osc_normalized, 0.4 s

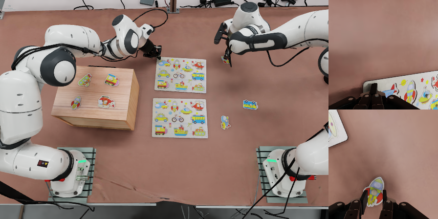R 608 -309 40, 0 -1 -100, 90 -44 1, 29. L 616 88 20, -1 -51 -86, -1 -86 51, 0. Camera -52 39 1041, 31 2 -95, 0 -100 -2

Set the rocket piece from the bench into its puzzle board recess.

[-0.001, 0.000, 0.002, 0.000, 0.000, 0.000, 0.33, 0.000, 0.000, -0.004, 0.000, 0.000, 0.000, 1.00]
